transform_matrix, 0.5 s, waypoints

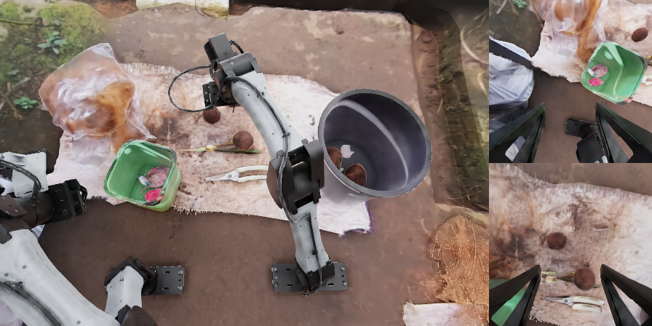R 477 -2 147, 33 12 -94, 16 -98 -7, 86. L 173 331 266, 44 9 -89, 21 -98 1, 73. Camera 22 -28 850, 35 -3 -94, -2 -100 2
right matrix: 0.931 0.162 0.328 0.477 0.130 -0.985 0.117 -0.002 0.342 -0.067 -0.937 0.147; gripper: 0.086
left matrix: 0.872 0.214 0.441 0.173 0.194 -0.977 0.092 0.331 0.450 0.005 -0.893 0.266; gripper: 0.073

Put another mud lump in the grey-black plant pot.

right matrix: 0.910 0.249 0.330 0.509 0.201 -0.964 0.173 0.048 0.362 -0.091 -0.928 0.101; gripper: 0.087
left matrix: 0.872 0.212 0.441 0.173 0.192 -0.977 0.090 0.331 0.450 0.006 -0.893 0.266
